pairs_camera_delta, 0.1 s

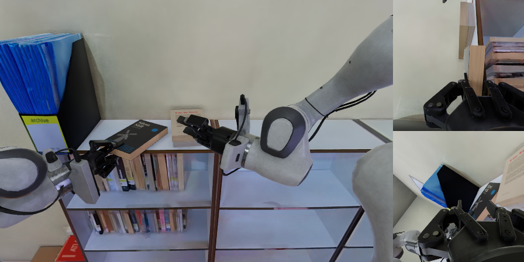R -38 -18 637, -82 -34 46, 25 51 82, 58. L -255 57 711, 60 -40 70, 0 87 50, 28. Camera 715, 1 -87 -50

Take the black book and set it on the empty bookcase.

R: position x=-18 y=+3 z=+4 rotation rx=-9.3 ry=-2.9 rz=+4.7 | L: position x=-3 y=-44 z=-28 rotation rx=+0.4 ry=-6.4 rz=-3.1 grip=-28
